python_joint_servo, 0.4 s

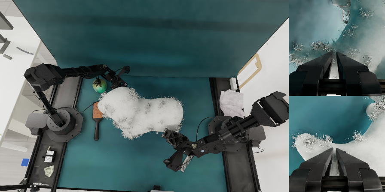R joints 29 -4 31 -41 58 -16, -63 -115 155, 41 42 -81, 28 79 55, 0. L joints 48 11 31 -73 74 37, 129 98 152, -60 -70 -40, -23 -33 92, 0. Camera -256 8 1010, 43 1 -90, 5 -100 2
right.servo_j([0.499, -0.073, 0.547, -0.712, 1.019, -0.283])
right.gripper.move(0.000)
left.servo_j([0.843, 0.190, 0.543, -1.272, 1.290, 0.649])
left.gripper.move(0.000)

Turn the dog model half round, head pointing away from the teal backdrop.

right.servo_j([0.271, -0.284, 0.766, -0.700, 0.792, -0.050])
left.servo_j([0.798, 0.021, 0.761, -1.338, 1.184, 0.837])
